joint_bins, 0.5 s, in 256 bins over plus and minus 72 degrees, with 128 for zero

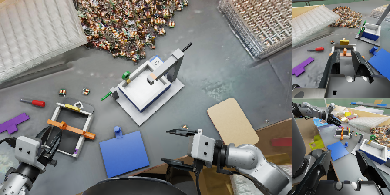R joints 3 -72 23 -38 42 -2 33, 157 -49 143, 17 92 -34, 98 -19 0, 60. L joints 37 27 33 -35 -28 19 -34, 194 246 95, 87 -27 -41, -30 -95 -1, 27. Camera 107 3 718, 28 0 -96, 2 -100 0

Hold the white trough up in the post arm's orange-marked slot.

128 128 128 128 128 128 128 191 122 128 122 133 132 127 131 91
